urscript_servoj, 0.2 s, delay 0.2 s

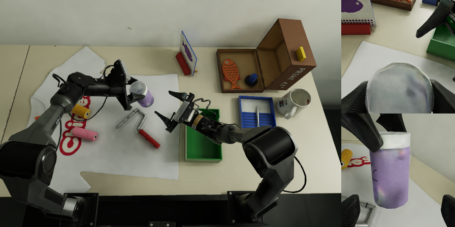R joints 28 107 -39 -30 -62 0, 353 -8 141, 58 80 -14, 81 -56 17, 89. L joints -8 101 -70 -63 51 98, 391 90 183, 29 -73 -62, -93 -36 0, 63. Camera 2 -1 874, 39 -3 -92, -2 -100 3
servoj([0.4933, 1.8695, -0.6792, -0.5150, -1.0776, 0.0060]) # right
rq_move(26) # right
servoj([-0.1376, 1.7715, -1.2233, -1.0964, 0.8918, 1.7132]) # left
rq_move(94) # left

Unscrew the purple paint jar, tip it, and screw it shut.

servoj([0.5122, 1.9031, -0.7209, -0.5481, -1.0576, 0.0198]) # right
rq_move(25) # right
rq_move(134) # left
